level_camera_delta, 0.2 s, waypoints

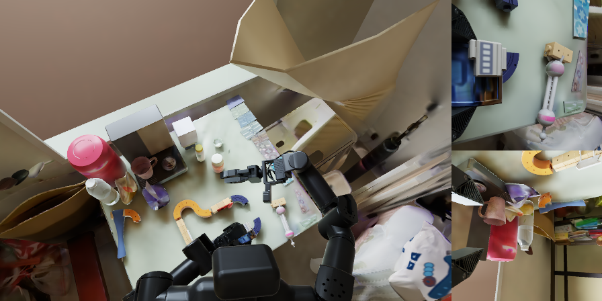R -21 1143 402, -96 29 -1, -29 -96 -2, 56. L 78 1364 198, 57 76 31, 48 0 -88, 77. Camera 1450, -1 91 42, 100 1 0

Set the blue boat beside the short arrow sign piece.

R501500501500499500501 L499513498500500500459
